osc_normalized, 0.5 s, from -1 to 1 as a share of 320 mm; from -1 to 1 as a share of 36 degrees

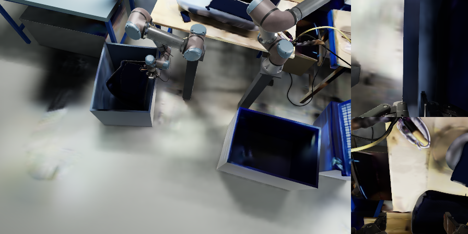R 373 -369 1140, 47 0 -88, 2 100 1, 87. L -113 632 381, 10 -3 -99, -17 99 -4, 22. Camera -1162 218 2044, 39 7 -92, 24 -97 3

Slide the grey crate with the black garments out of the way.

[0.000, 0.000, 0.000, 0.000, 0.000, 0.000, -1.00, -0.007, 0.013, 0.009, 0.000, 0.000, 0.000, 0.99]
